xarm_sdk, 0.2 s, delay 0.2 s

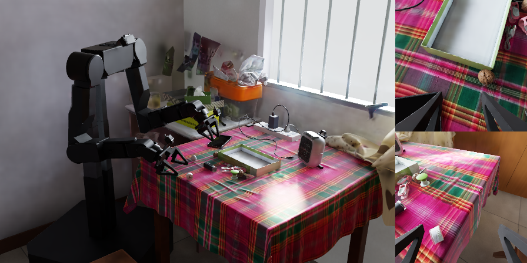R 440 -232 70, 92 -1 -39, -2 -100 -2, 99. L 466 124 81, 63 -10 -77, -21 -98 -4, 51. Camera 1045 -1661 792, -33 88 -34, 94 35 0
right.set_servo_cartesian([440.0, -231.6, 70.0, -176.5, -67.2, -4.1])
right.set_gripper_position(843)
left.set_servo_cartesian([466.4, 124.2, 80.8, -176.7, -39.9, -13.9])
left.set_gripper_position(432)

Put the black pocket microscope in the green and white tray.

right.set_servo_cartesian([440.0, -231.6, 70.1, -176.5, -67.2, -4.1])
left.set_servo_cartesian([479.2, 71.3, 75.6, -177.1, -33.8, -19.5])
left.set_gripper_position(442)
